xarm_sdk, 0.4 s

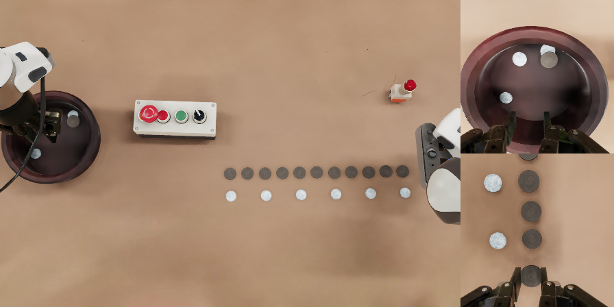R 400 -570 38, 0 0 -100, 100 3 0, 28. L 441 256 108, -23 0 -97, 3 -100 -1, 38. Camera 267 -113 892, 18 -2 -98, 2 -100 2
right.set_servo_cartesian([399.8, -570.1, 37.6, 179.8, 0.1, 91.6])
right.set_gripper_position(269)
left.set_servo_cartesian([441.1, 256.4, 108.3, -179.7, 13.0, 1.9])
left.set_gripper_position(363)

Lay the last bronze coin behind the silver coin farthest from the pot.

right.set_servo_cartesian([401.5, -569.8, 31.8, 179.9, 0.1, 91.6])
right.set_gripper_position(2)
left.set_servo_cartesian([455.6, 249.9, 99.4, -180.3, 8.2, -4.0])
left.set_gripper_position(365)
